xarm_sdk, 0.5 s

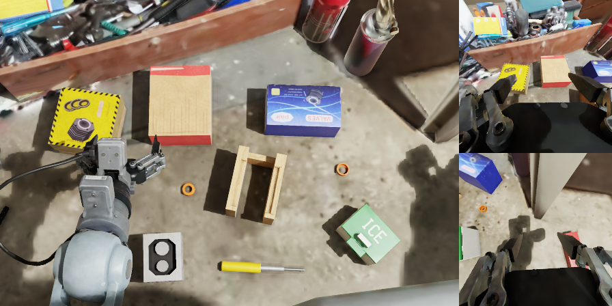R 312 -452 117, 49 17 -85, 37 -93 3, 73. L 419 209 214, 79 -11 -60, -13 -99 1, 101. Camera 110 67 1177, 26 -3 -97, -13 -99 0
right.set_servo_cartesian([311.5, -451.7, 117.1, 178.3, -31.3, 22.7])
right.set_gripper_position(608)
left.set_servo_cartesian([419.0, 208.9, 213.8, 179.3, -53.4, -7.1])
left.set_gripper_position(850)

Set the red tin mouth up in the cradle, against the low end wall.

right.set_servo_cartesian([300.3, -504.5, 94.8, 178.8, -26.4, 25.6])
right.set_gripper_position(607)
